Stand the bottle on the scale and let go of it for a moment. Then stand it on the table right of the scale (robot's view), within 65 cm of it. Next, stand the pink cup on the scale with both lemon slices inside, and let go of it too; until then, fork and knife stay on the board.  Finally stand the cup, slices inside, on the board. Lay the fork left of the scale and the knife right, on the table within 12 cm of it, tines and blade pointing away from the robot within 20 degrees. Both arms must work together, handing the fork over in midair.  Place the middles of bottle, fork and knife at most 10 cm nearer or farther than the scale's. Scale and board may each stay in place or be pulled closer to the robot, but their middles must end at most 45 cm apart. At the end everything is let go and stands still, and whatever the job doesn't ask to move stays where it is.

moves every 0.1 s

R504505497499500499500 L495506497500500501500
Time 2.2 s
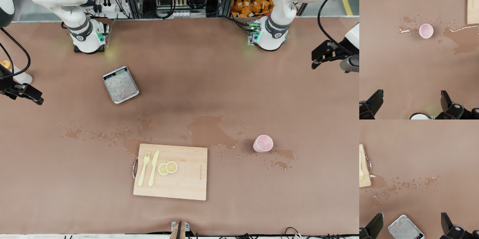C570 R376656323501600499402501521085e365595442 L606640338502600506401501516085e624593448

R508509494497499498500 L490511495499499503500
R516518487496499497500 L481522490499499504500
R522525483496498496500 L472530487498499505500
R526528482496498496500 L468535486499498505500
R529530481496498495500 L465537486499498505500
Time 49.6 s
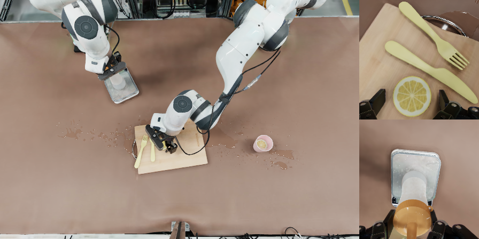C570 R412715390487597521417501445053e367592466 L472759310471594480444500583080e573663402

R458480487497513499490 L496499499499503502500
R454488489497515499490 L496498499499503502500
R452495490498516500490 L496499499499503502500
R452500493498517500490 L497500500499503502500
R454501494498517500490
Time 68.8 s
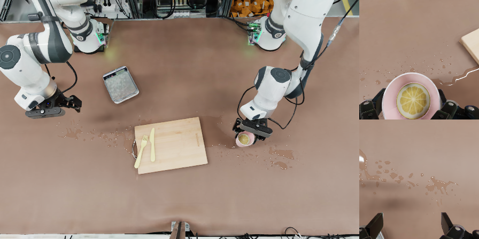C570 R379710334498600493401497486085e365594446 L566742310484589457407500536075e607611415

R549513478499492496500 L465481538501505500490
R538512481500494496500 L466481537501505500490
R526511484501496497500 L466480536501505500490
R517510486501497497500 L466479535501505500490
R511509488501498497500 L466479535501506499490
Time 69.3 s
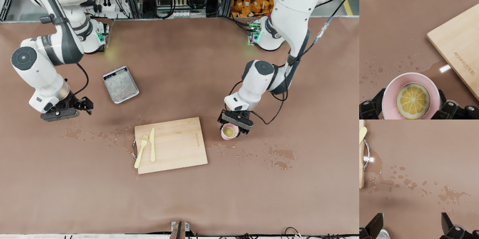C570 R390711330500599490402498480085e367595443 L549741319479589459410500544075e602610418

R508508490502499497500 L467480535501506499490
R507508491502499497500 L468480534501506499490
R507509492503499497500 L468480533501506499490
R507509492503499497500 L468480532501506499490
R507509492503499497500 L468480531500506499490
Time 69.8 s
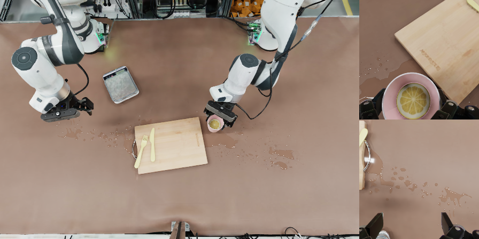C570 R390712330500599490402498480085e367595442 L533741329475589461416499554075e597610422

R506508492503499498500 L466480530500506499490
R504506494 L465480528500506499490
R502503496 L465480527500506499490
L465481525500506499490
R499497503 L465482525500506499490
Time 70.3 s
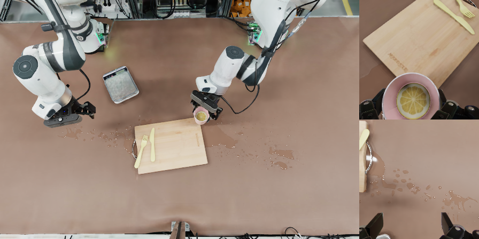C570 R392714327502600492402500479085e368596438 L517739338471589464422499562075e592609426

R499496504 L464483524500505499490
R498497504 L463485523500505499490
R498497504 L462486523500506499490
R498497504 L462488521500506499490
R498497503 L461490520500506499490
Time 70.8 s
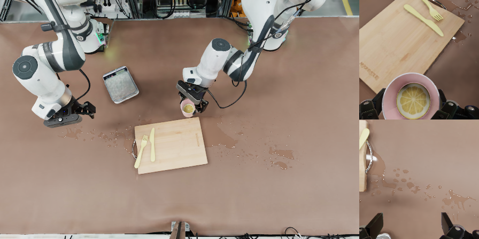C570 R392714327502600492402500479085e368596438 L503736347468589467427499569075e589610429

R498497503 L459491520500506499490
R499498503 L459491520500506499490
R499499503 L458490521500506499490
R499501503 L458490521500506499490
R499502503 L459489520500506499490
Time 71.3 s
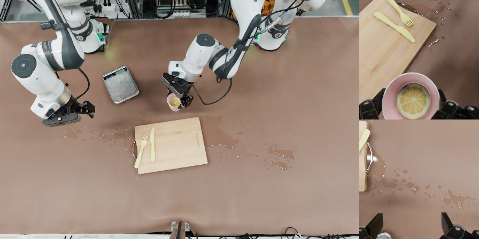C570 R392713327502600492402500479085e368596439 L486736356464589471436499577075e583613429

R499502503 L458489520499506499490
R500501502 L458489519499506498490
R500500500 L458489519499506498490
L457489520499506499490
L457489519499506499490
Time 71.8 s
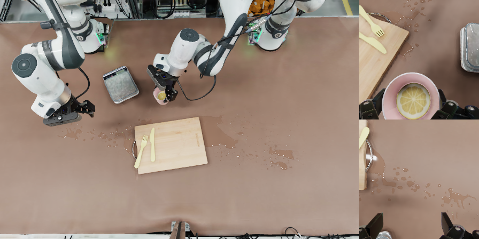C570 R392713328502600493402500479085e368596439 L469735365461589475444499583075e577617430

L458490518499506499490
L458490518499506499490
L457489518499506499490
L458489517498507498490
L457489518498507498490
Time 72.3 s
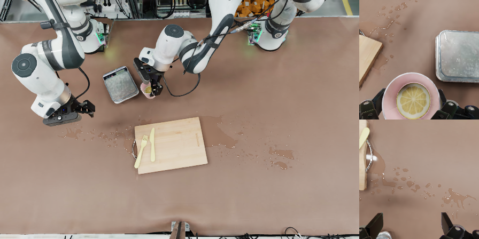C570 R392713328502600492402500479085e368596439 L455735372459589479450497587075e572622430

L456488517497508498490
L456488517497508498490
L455489517497508499490
L455489517497509499490
L455489516497509499490
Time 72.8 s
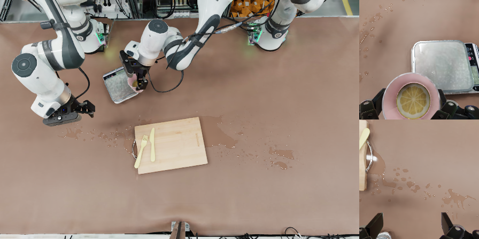C570 R392713328502600492402500479085e368596439 L437734382457589484460497592075e565630431

L456492515497508498490
L459494513497506498490
L463495511496505499490
L468496509496504499490
L476494505496503499490
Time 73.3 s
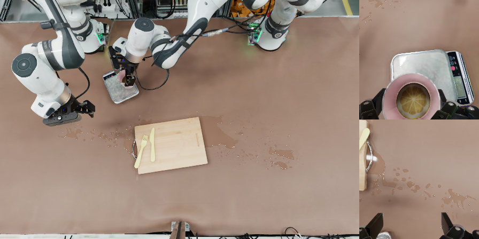C570 R392713328502600492402500479085e368596439 L424736388456589487466497594075e559640432

L481494503497502498490
L485493502497501498490
L487492502496501499490
L488491502496501499490
L489492502496500499490
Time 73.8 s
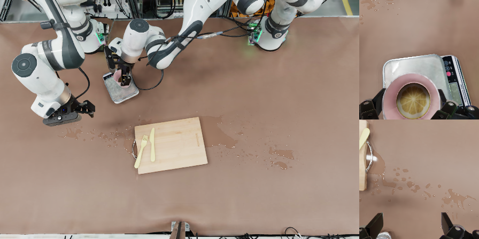C570 R392713328502600492402500479085e368596439 L419738390456589488467497594075e555646433

L490491502496500498490
L493490501496500498490
L493490500496500498490
L494490499496499498490
L496489499496499498490
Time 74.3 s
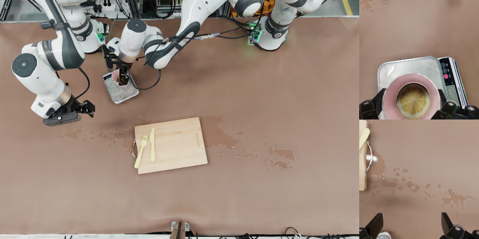C570 R392713328502600492402500479085e368596439 L417739391456589488468497595075e554649433

L497489498496499498490
L498488498496499498490
L499488497496499498490
L500488498496499498490
L500488498496499498490
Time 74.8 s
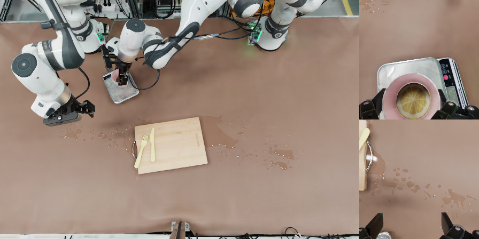C570 R392713328502600492402500479085e368596439 L416738391456589487469498595075e554650433

L500488498497498499490
L501491499
L502494499
L504497500
L505498500
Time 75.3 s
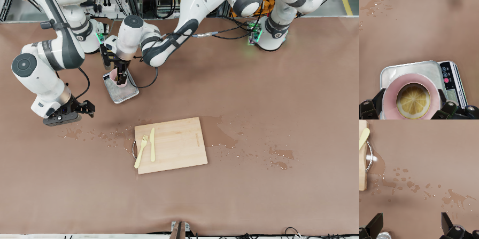C570 R392713328502600492402500479085e368596439 L415736391457589485467500594075e553650434

L504498500
L504499501
L504500502
L504501502
L503501502
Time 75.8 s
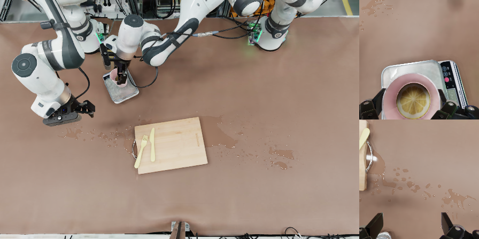C570 R392713328502600492402500479085e368596439 L416736391457589485467500594075e554649434

L502501501
hold
hold
hold
L499499499
L498499499
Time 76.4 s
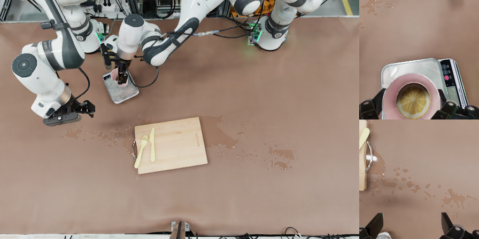C570 R392713328502600492402500479085e368596439 L417736391458589485467500594075e554648434

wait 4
L499503500
L499506500
L499508500
L499510500
L498511500
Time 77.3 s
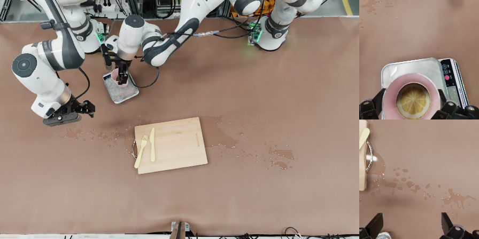C570 R392713328502600492402500479085e368596439 L417737391458589485467500594075e554648434

L498512500
L497511499
L496509499
L496507498
L496506498
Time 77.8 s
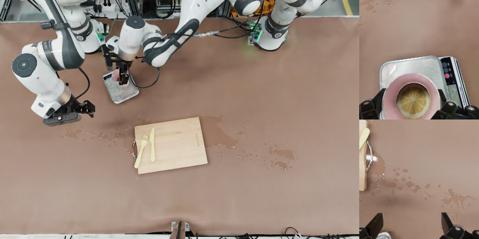C570 R392713328502600492402500479085e368596439 L417738392458589485467500594075e554648434

L496506498
L496505498
L496504498500500500514
L496502498500500500510
L496502498500500500510
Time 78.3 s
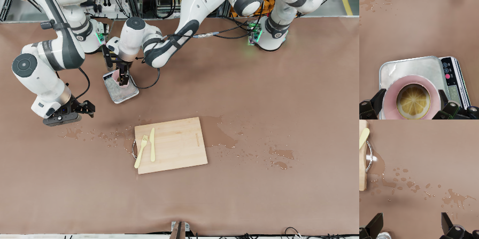C570 R392713328502600492402500479085e368596439 L417739391457589485467500594078e554649434

L497502499500500500507
L498502499
L499502500
hold
hold
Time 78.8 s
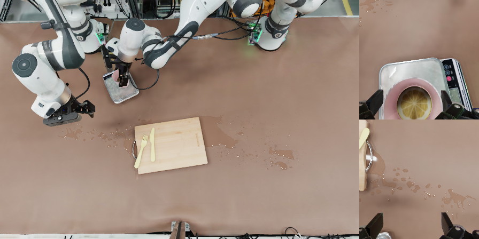C570 R392713328502600492402500479085e368596439 L416740390457589485467500594085e553651434

L501500502
L501499502
L501499502
L501499502
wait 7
L501500500500501500460
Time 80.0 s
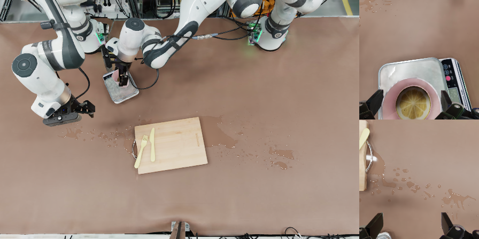C570 R392713328502600492402500479085e368596439 L416740391457589485467500594085e553651434

L501500500500501500460
L501500500500501500460
L501500500500501500460
L501500500500501500460
L501500500500500500460
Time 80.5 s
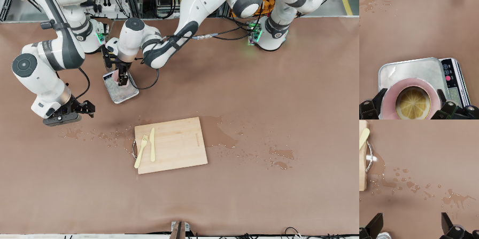C570 R392713328502600492402500479085e368596439 L416740391457589485467500594075e553650434

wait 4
L502491500
L502482499
L510473493
L518466486500498500490
L529472478501496499490
L538481473501494499490
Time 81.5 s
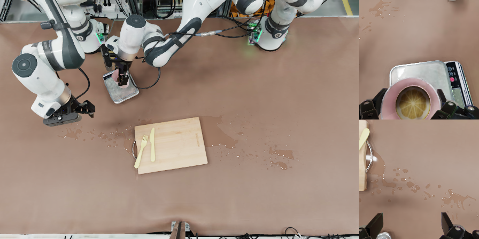C570 R392713328502600492402500479085e368596439 L419732386457589483465501594075e556645433

L542490472501493499490
L543496472501492500490
L542499472501492501490
L541499472501491501490
L540498471501490501490
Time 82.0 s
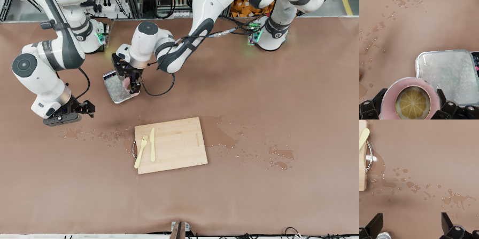C570 R392713328502600492402500479085e368596439 L434733374460590481459501591075e562635429

L540497470501489502490
L538495471501489502490
L538495471501489502490
L538495471501489502490
L537494471501489503490
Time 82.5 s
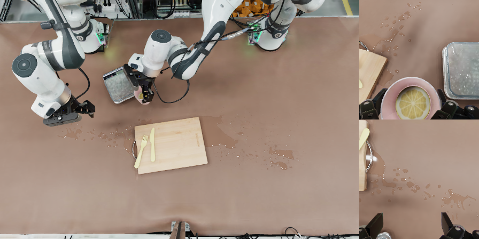C570 R392713328502600492402500479085e368596439 L448734362463590476451503587075e568630426

L537494470501489503490
L538495469502488503490
L537495470502488503490
R505503498498502499500 L537494469501488503490
R511506495496504499500 L536494469501488503490
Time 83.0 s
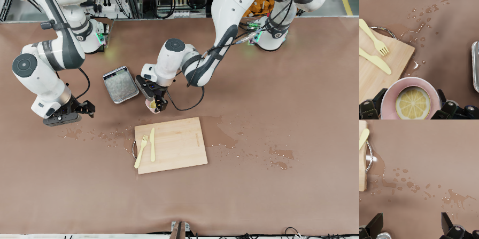C570 R392713328502600491402500480085e368596439 L463736350465590473443503582075e573626423

R516508493494505499500 L535494470501489503490
R526513489492507499465 L535494469501489503490
R533518487491508499465 L535494469501489504490
R539521486491509498466 L534493468501489504490
R542523486491509498482 L535493468501489503490
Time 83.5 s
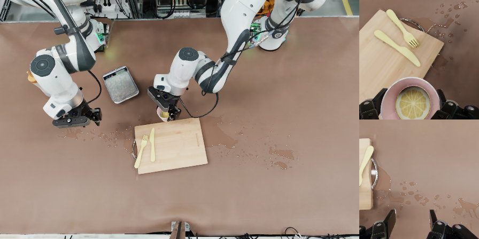C570 R402718322501598482401499490051e370598434 L476737339468590470435502576075e578624420

R542522484491509498500 L535493467500489503490
R540520483491509499500 L534493468500489503490
R541519480490509499500 L534494468500489503490
R540518478490510499500 L534495468500489503490
R539518477490509500500 L533495468500489504490
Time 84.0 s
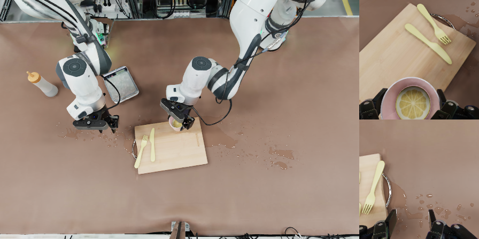C570 R418725317499596471400500502050e376602427 L491738327472590467427502569075e582623417

R539519476490509500500 L532498467500491504490
R540519475490509500500 L532502468500493504490
R540519475490509500500 L531504468500495503490
R541519475490509501500 L522504475500497503490
R541520475489509501500 L512504480500498503490
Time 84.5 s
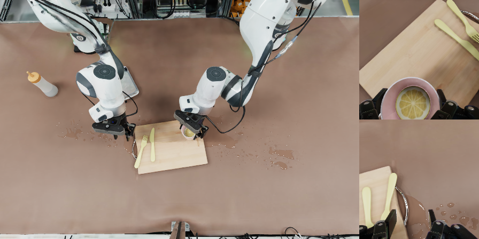C570 R430732311494592462401500514050e385609420 L503741318474590466423502564075e586623413

R540520475489509502500 L504503485499498504490
R536523477491507501500 L497502489499499504490
R530523479493505501500 L493501491499499504490
R522521481495503501500 L492500492499499504490
R516517483496502502500 L492499492499499504490
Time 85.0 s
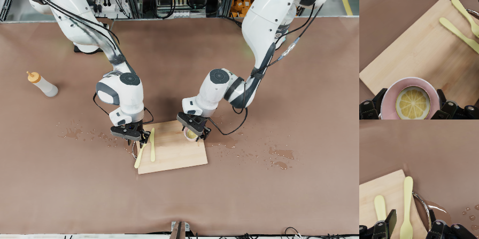C570 R444742305490589455403501523050e397619415 L506742316474590466423502564075e587623412

R512512486496501502500 L493499492499499504490
R509506489496501502500 L494499491499499503490
R506504492497500502500 L495499492
R503503495 L495500493
R501504496 L495499494
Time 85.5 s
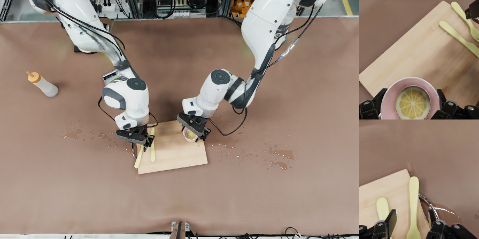C570 R447747302489588453403500525050e401625412 L505741315472589465422500563075e587624412

R500504496 L496499495
R501505496 L497499497
R502504496
R503502497
R503499497
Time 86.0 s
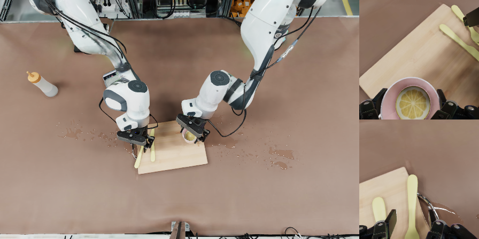C570 R447750302488588454403500525050e402626411 L504741313471589464422500563075e586625411

R503497497
R502495497
R502495497
R502496498
R502497499
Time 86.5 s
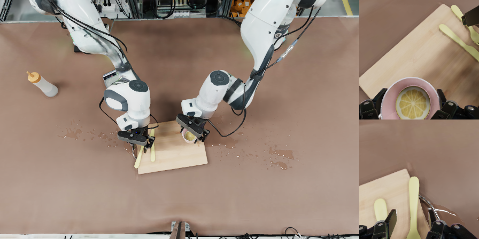C570 R447749301487587452403499524050e403627412 L504741314471589464422500563075e586625411

hold
hold
hold
hold
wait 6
R499507501500500499479 L501502500
